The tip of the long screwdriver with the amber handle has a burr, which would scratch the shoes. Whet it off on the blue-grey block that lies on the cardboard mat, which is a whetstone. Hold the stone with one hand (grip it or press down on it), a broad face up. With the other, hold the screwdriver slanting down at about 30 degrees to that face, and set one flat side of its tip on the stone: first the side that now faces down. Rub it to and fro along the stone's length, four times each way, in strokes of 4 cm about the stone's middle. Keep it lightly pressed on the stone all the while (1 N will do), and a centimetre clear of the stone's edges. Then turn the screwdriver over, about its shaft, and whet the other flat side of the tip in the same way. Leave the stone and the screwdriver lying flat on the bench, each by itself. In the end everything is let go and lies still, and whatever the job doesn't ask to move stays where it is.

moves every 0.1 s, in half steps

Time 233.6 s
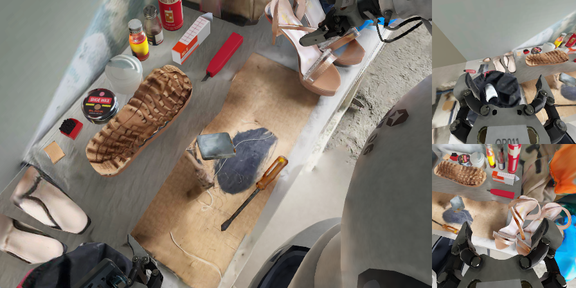C563 R544672404423559525531500595127e637660329 L459658286428523565567503574126e563637190

R498496497511488504493 L516506518493514498494
R496490495520476510493 L533512535488530494494
R502494496523474510488 L539510543486536495490
R503496498525474509491 L536510543486536498493
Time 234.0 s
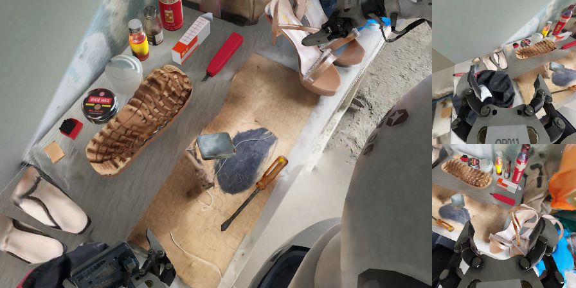C563 R543669403417551520518490598118e639659329 L465660291440531574579505561119e558637187

R501496494525472509488e542476521 L537510545486536495490
R499494496525472509492e548472529 L539512543486536495493
R502500493523472507488 L538512542485536497490
R502498493522472508492 L538514542485536497493
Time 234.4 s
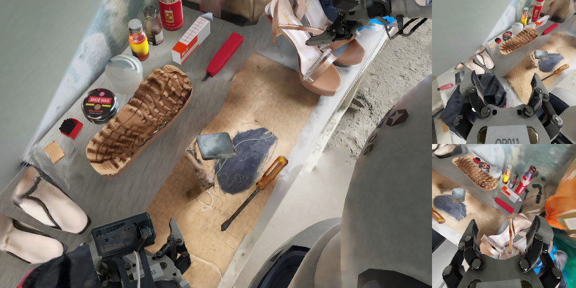C563 R542668401409541509497470595103e646655333 L475664301465542584593507535107e544638185

R499494496523472510489e530476535 L537512545485536497489
R498492497526472510492e541466547 L537516545485536497492
R501502492525472509489 L540518545483536498488
R500502490522472508493 L540522542483536498492
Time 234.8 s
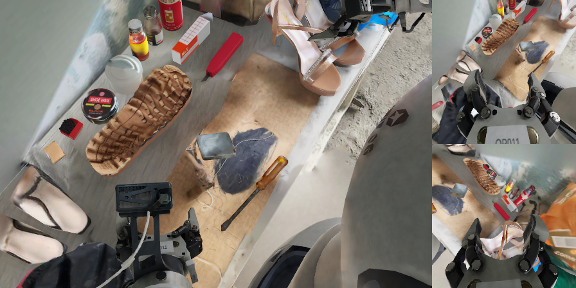C563 R542666400406533499483454587092e651651340 L482667308486552584599507513096e531641187

R499500493522472508490e544444570 L545524541482534499488
R498498494525472509493e545432581 L545528541478532502492
R501508489525470506490 L549530543478534502487
R500506487523470507493 L550532542477532503491
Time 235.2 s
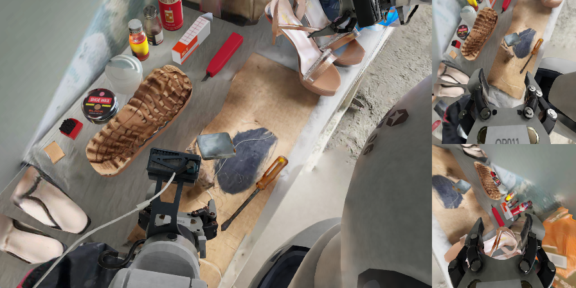C563 R541664399405526483470436571080e657640354 L493675317507566575599506485080e517645197

R499502493523472507490 L551538539475530504487
R498502494525472509493e498462560 L553538540476530506491
R499502496514482505500e501474540 L532522525487518503494
R501506494512482503494 L534524524487518503490
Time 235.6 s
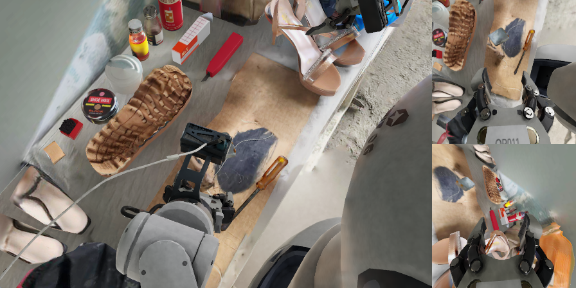C563 R541664398407524471463425555071e657634364 L501681322517576562595505468068e510648209

R499502493521476507495 L540540525478522507491
R499500498516484505500 L536528523484518505494
R498498497514484505494 L536528523485516507491e467496546
R498498494519478508494 L542542521479520509491e461494558
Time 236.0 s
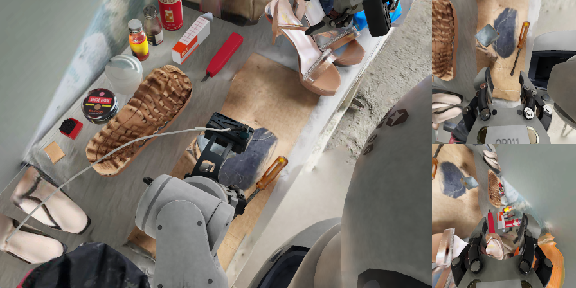C563 R541663396411524461461417540065e655631370 L509689326520585549590505456056e505649219

R497498500515482506500 L536532517483518508494
R499500498514484505494 L533530517483516508490
R499500496516482508495 L533536517482514509491e471490558
R498498497515482506500 L538534519483514508494e464484558
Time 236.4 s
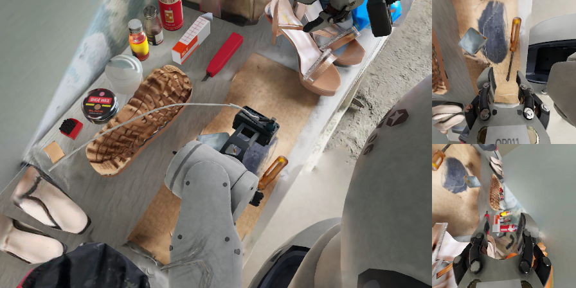C563 R541663396414524454461412527059e653629375 L515695329520591537585503447046e501649228

R499502498510490503500 L517520509489510506500
R497500500507492502495 L515516509491508505491
R499500496507490502495 L515518509491508505491e476484534
R499500498508490504500 L520518510491508505494e469478535
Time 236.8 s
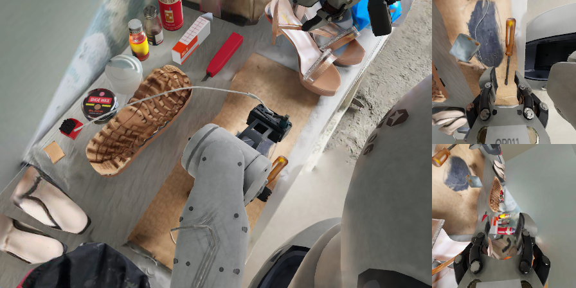C563 R541663396418525449461410518055e651628378 L519699331519594529581501442037e497646235

R499500498507492502500 L509516505492508506500
R500502500506494501500 L509512505494506505500
R500500500504496502500 L509510505494504502500e477480523
R500500500504496502500 L509508505e470474523
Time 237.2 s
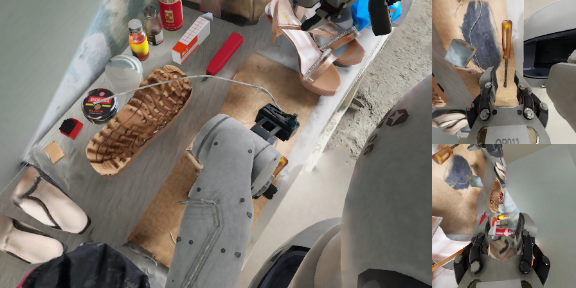C563 R540663395419526447462408513054e650627380 L522701332518595524579500439037e493643241

R499500498504496502500 L500510503496504505500
R499500498504496502500 L504510502495504504500
R500502497503496500500e497484512 L508508504497504502500
R500500500e499484511 L504504502e481482515
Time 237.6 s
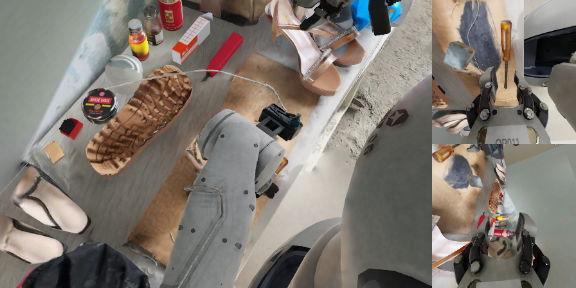C563 R540662395420526445463407510054e649626381 L523703333517596522578500437037e491641244

Le480482510
R502504499 L494500499
hold
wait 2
L499520498
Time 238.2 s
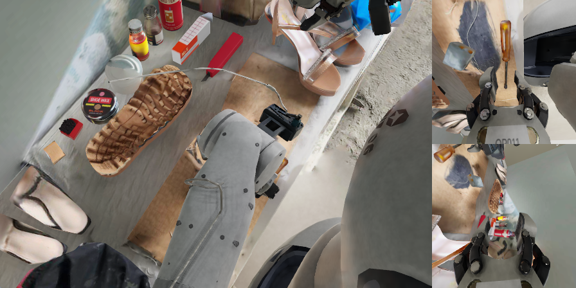C563 R540663395421526445463408509054e649625382 L523703333517596521577501437037e489639245

L500534497
L504536495
L505530496e493492508
L503526498e489488509
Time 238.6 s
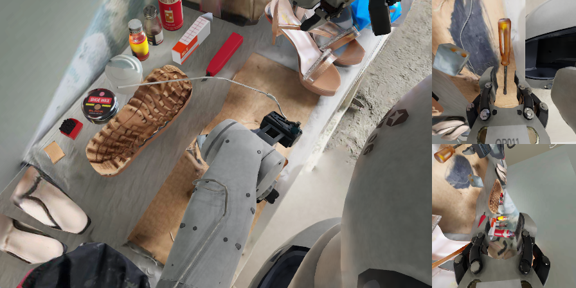C563 R540663395421526445463408510054e649625381 L523710333517596522577501437037e489639245

L498522497
L498518497
L499514498
L502514499
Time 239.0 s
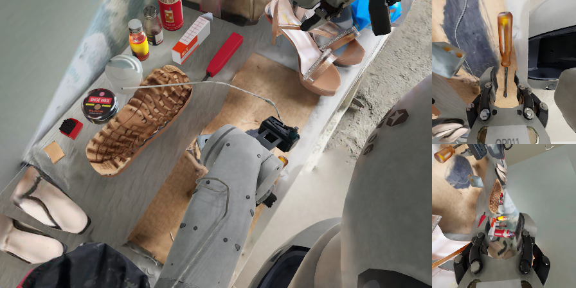C563 R540663395421526445463408510054e649625381 L523713332516596521578501437037e489639245

L503516500
L503516500
L502510499e495494506
Le494494505
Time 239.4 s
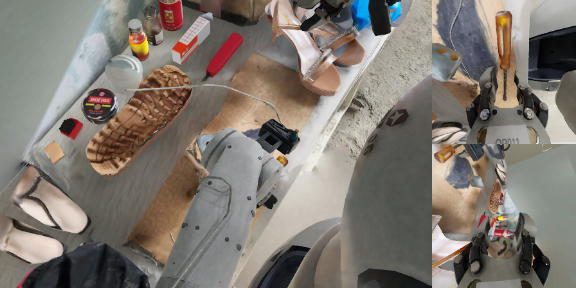C563 R540663395421526445463408510054e649625382 L523715332517596521577501437037e489639246

hold
hold
hold
L499500498498500501464
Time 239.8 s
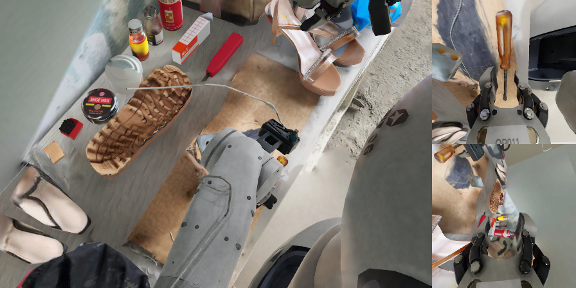C563 R540663395421526445463408510054e649625382 L523715332516596521577501437031e489638246

L499500498498500501464
L501500502500500500476
L501500502499500498483
L501500502499500498483
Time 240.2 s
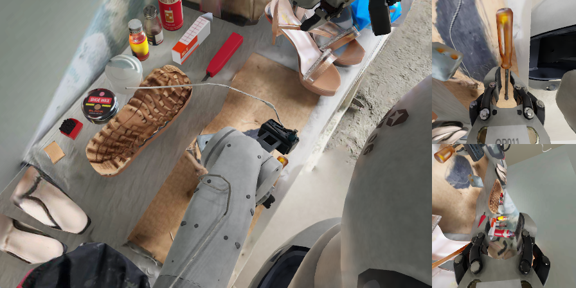C563 R540663395421526445463408510054e649625382 L523715332516597520577500437017e488638246

L501500502500500500483
R490508487508490504495 L497472512503500498490
R479516473516480508495 L494444525
R476516473518480507500 L491438530506502498490
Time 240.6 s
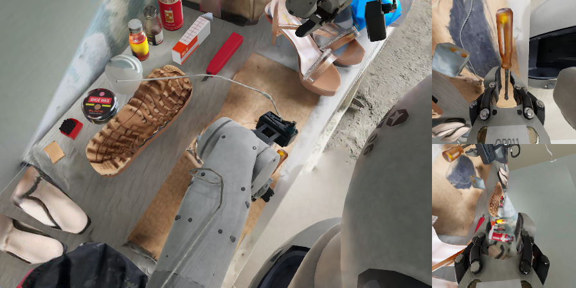C563 R539665393424527441465406502051e647625384 L522711333517596520578499437017e488637247

R475514474518482507495 L489444541511502494490
R472516471519480508500 L487446548511502491490
R476512473515480509500 L483452546511502491490
R474512472515480509495 L484452548513502490490
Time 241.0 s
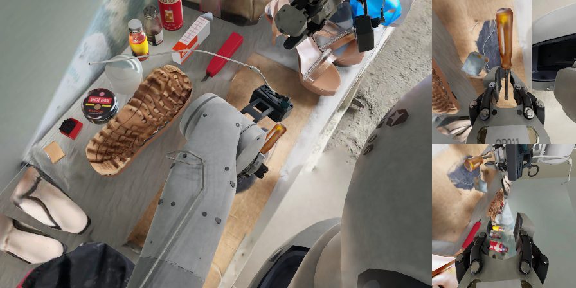C563 R534669386432532434471406484046e641628386 L520699342524593527576500435017e485634250

R471514472517480509500e466516511 L482452552513500490490e486478518
R474510472516482511500e470510511 L482456549512500493490e488478520
R485506487509490505500 L481456550512502493490
R493500498 L484458551511502489490
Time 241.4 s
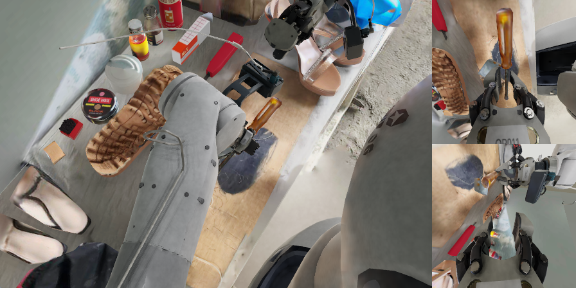C563 R530671383437535431477406474043e636630388 L517691352530589534575500434017e483630253

L484460551513502490490
L489476531508500494490
Re501488507 L491480525506500495490
Re501486507 L494480525506502495490
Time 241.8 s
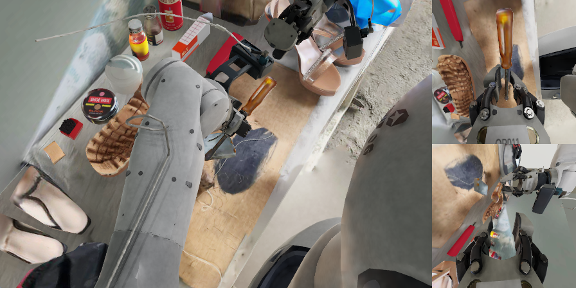C563 R530671382437535431477406474043e636630388 L515686358534586539575500434017e483629256

L492480526506500495490
L494484522505500496490
L495486519505500496490
L498486517
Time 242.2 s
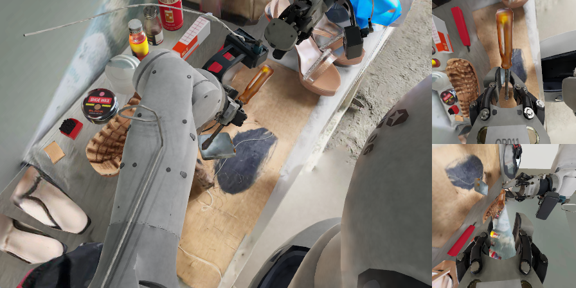C563 R530671383437535431477406474043e636629389 L513684362536584541575500433017e483628258

L497488512502500496490
L499490511502502496490
Re501488507 L497490512503500498490
Re501486507 L498490514505500496490
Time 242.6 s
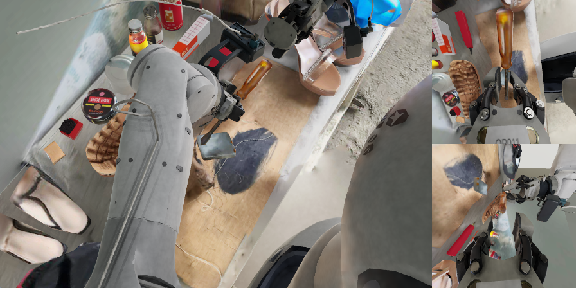C563 R530671383437534431478406474043e636628389 L513682364538582542574500433017e483627259

L500490510
L499494506
L500496503
L501496502
L501496502
L501496502
L501496502
L501496502
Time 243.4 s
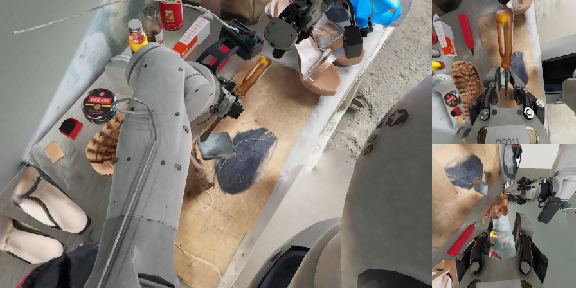C563 R530671383437535431477406474043e636627390 L512682365539581543574500433017e483627259

hold
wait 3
R483510478500500497500
R468516462
R466514453502496499500
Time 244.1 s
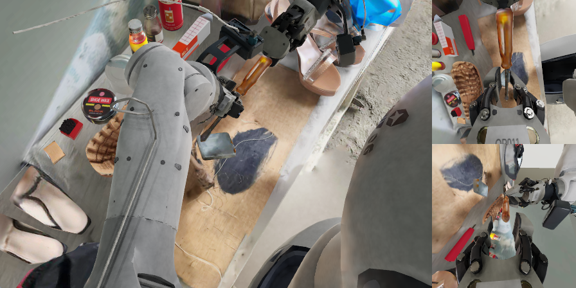C563 R526673379437536431476407473043e634629389 L513681365539581543574500433017e483627259

R479508473
R483504478500498500493
R481508479500500497493
R482508476
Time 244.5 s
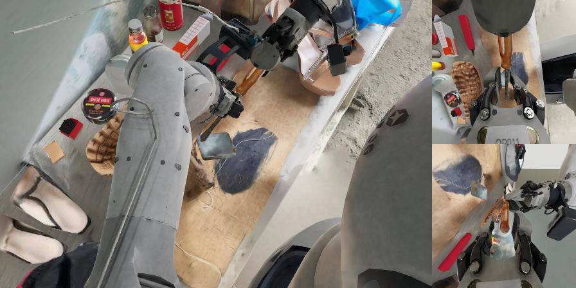C563 R522675374438538431475407472037e632632388 L513681365539581543574500433017e483627259

R484506479
R489504483
R492504486
R491504489
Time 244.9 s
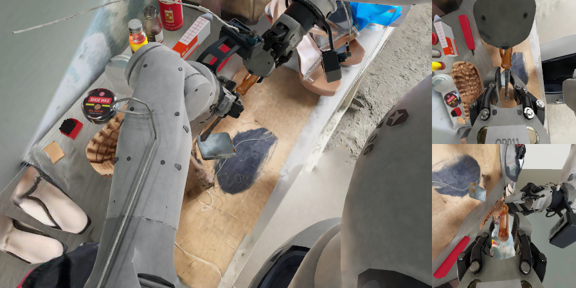C563 R520676372438538431475407472037e631634388 L513681365539581543574500433017e483627259

R490504487502498499500
R490504487
R491502489
R495502491
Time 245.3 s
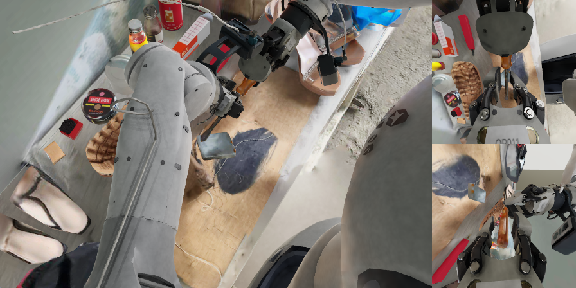C563 R519677370439538431474408471037e630635388 L513681365539581543574500433017e483627259

R498500494
hold
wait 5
R500502497
R499506496
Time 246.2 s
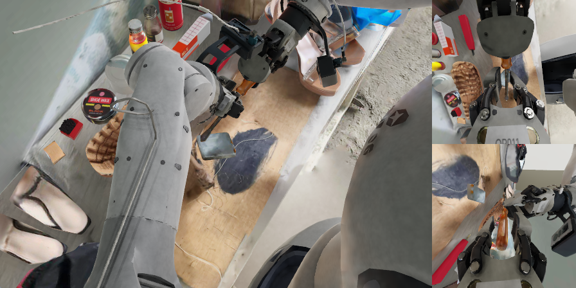C563 R518677370439538431474408471037e630635388 L513681365539581543574500433017e483627259

R499504496500500500464
R500504497500500500464
R502502499500498500476
R502500499500498500485
